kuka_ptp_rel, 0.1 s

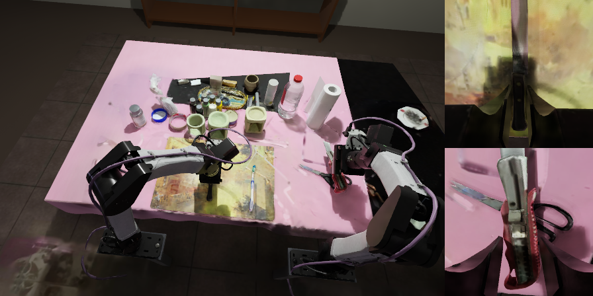R joints -17 88 57 -35 -11 -18, 314 -385 85, 45 7 -89, 6 -100 -4, 45. L joints -47 103 62 -35 -15 -46, 247 79 31, 35 1 -93, 3 -100 0, 17. Camera -101 20 845, 52 3 -85, 10 -99 2

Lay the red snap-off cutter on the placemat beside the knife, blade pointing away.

R: GRIP(0.5)
L: PTP_REL {A1 -0.05, A2 -0.01, A3 -0.03, A4 0.09, A5 -0.08, A6 -0.05}
L: GRIP(0.0)
